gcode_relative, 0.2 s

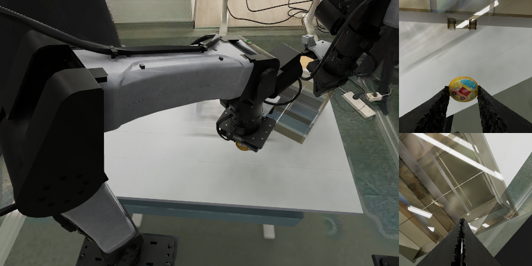R 395 -121 112, 10 5 -99, 42 -91 0, 3. L 238 67 103, 15 -9 -98, -49 -87 1, 42. Camera -55 123 558, 56 9 -82, 9 -99 -5

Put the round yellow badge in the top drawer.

T1 G91 G1 X0.0 Y0.0 Z0.0 A0.0 B0.0 C0.0 S2.0
T2 G91 G1 X37.8 Y-1.8 Z22.7 A-0.2 B-0.8 C0.0 S35.0
